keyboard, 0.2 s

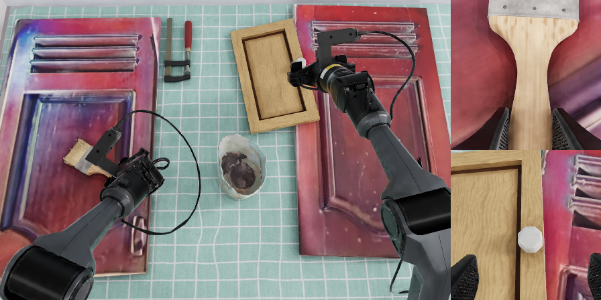R 197 811 498, -12 70 71, 99 0 17, 72. L -243 891 249, -44 87 24, 50 2 86, 27. Camera 933, 0 94 33, 100 0 0

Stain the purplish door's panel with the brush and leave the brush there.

R> d5 f3 s3 k1 l1 x1 L> a1 z23
